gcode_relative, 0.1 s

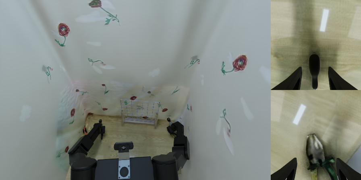R 450 -438 46, 18 8 -98, 39 -92 0, 59. L 457 290 35, 4 0 -100, 6 -100 0, 39. Camera -113 -55 1347, 66 -2 -75, -4 -100 -1

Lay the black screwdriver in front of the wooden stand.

T1 G91 G1 X0.0 Y0.0 Z0.0 A0.0 B0.0 C0.0 S59.4
T2 G91 G1 X0.1 Y-0.3 Z-2.5 A0.0 B-0.1 C0.0 S40.0
